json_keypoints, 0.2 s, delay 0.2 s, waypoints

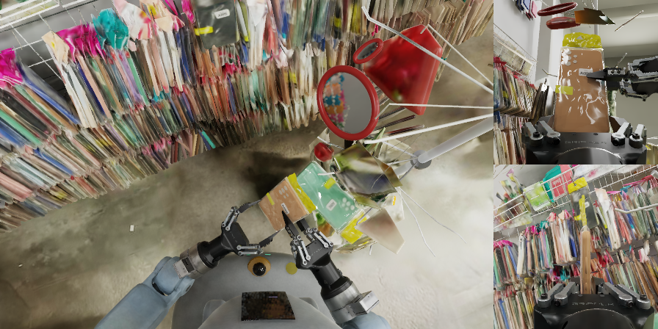R 264 -64 684, 87 50 1, 47 -81 -34, 19. L 267 -25 614, 46 -82 34, -87 -50 0, 82. Camera 187 30 1536, 22 -1 -98, -3 -100 0
{"right": {"points": [160.4, -123.6, 682.3, 255.3, -48.0, 690.2, 273.5, -79.5, 676.9]}, "left": {"points": [210.8, 72.6, 573.0, 222.1, -50.8, 613.7, 311.0, -0.1, 614.1]}}

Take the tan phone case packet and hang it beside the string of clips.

{"right": {"points": [160.0, -124.7, 682.2, 259.0, -56.3, 686.7, 268.5, -72.5, 679.8]}, "left": {"points": [211.0, 73.5, 573.6, 229.5, -45.8, 612.9, 301.9, -5.5, 613.8]}}
